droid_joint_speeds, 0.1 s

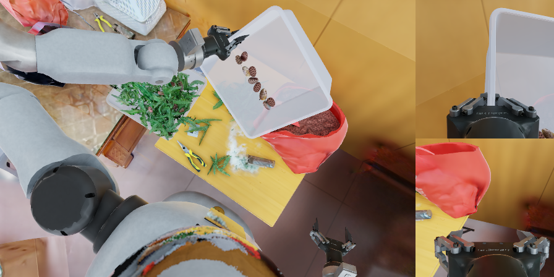R joints -109 58 33 92 21 4 -14, 301 -348 125, 78 20 -59, 26 -97 1, 102. L joints 147 14 -80 -118 -72 -1 -20, 566 206 482, 84 -39 -38, -49 -84 -23, 7. Camera 84 32 1234, 21 13 -97, 53 -85 0

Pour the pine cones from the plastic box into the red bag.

[0.00, 0.00, 0.00, 0.00, 0.00, 0.00, 0.00, 0.00, -0.01, 0.95, 0.22, 0.36, -0.09, -0.46, -0.45, 1.00]
